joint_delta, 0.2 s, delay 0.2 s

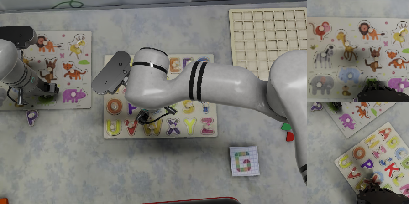R joints 88 108 -148 -59 -97 -74 202, 303 5 53, 0 0 -100, 76 -65 0, 10. L joints -46 -91 114 56 121 82 -198, 378 278 20, 1 -1 -100, -6 -100 1, 10. Camera 158 11 867, 20 -2 -98, -8 -100 0

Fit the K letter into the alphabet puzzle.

R475491523574497559457493 L557517508605510519454493
